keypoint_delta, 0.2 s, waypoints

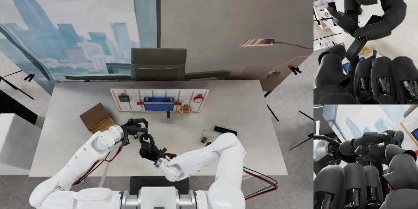R -77 1004 318, -2 -29 96, 100 3 3, 16, tips -14 -135 190, -6 -156 189, -19 -118 105, -9 -115 98, 5 -116 88. L -70 984 355, 98 13 -13, 1 65 76, 17, tips -15 143 197, -10 163 190, -13 122 113, 1 121 103, 13 122 91. Camera 1233, -1 89 45, 100 2 0

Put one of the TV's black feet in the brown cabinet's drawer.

R500500500516500500484499499t500500500i500500500 L500500500500496497501502503t500500500r500500500l500500500
